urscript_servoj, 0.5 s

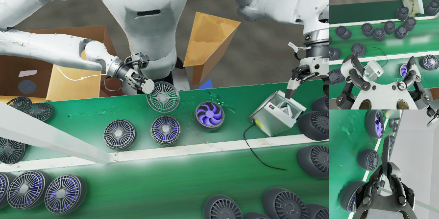R joints -33 -24 -26 -137 -142 5 32, 224 -19 187, 52 78 -35, 20 28 94, 12. L joints 99 -48 -129 -127 30 -4 -68, 415 423 347, 81 -10 -58, -12 -99 1, 121. Camera 568 -9 724, -42 6 -90, 13 99 0
servoj([-0.5803, -0.4188, -0.4539, -2.3911, -2.4765, 0.0943, 0.5514]) # right
rq_move(229) # right
servoj([1.7326, -0.8405, -2.2505, -2.2128, 0.5216, -0.0705, -1.1865]) # left
rq_move(0) # left

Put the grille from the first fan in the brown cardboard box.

servoj([-0.6489, -0.2976, -0.4853, -2.3625, -2.4954, 0.0875, 0.5486]) # right
rq_move(255) # right
